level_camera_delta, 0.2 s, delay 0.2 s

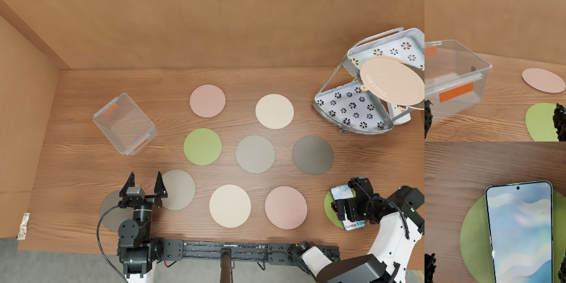R 414 862 13, -7 98 21, 99 4 14, 92. L -271 768 99, -1 9 100, 99 -12 3, 92. Camera 945, -6 96 27, 100 6 0

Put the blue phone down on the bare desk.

R526516492481491491500
